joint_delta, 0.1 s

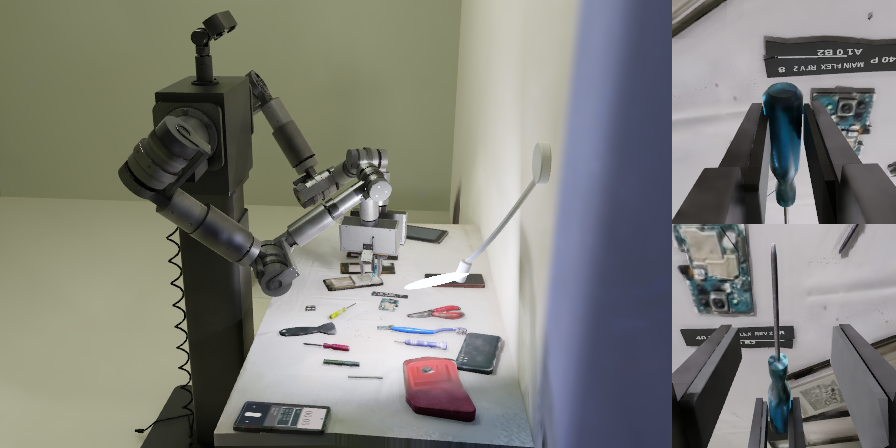R joints 136 -110 -98 -76 5 118 120, 431 -38 99, 3 23 -97, -99 13 1, 36. L joints -125 -107 147 -84 -27 108 -151, 445 27 86, -2 -14 -99, 99 -13 0, 12. Camera 511 -1777 869, -9 93 -34, 100 10 0

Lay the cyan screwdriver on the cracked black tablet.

R442521477391461564552499 L506538482459490514514488
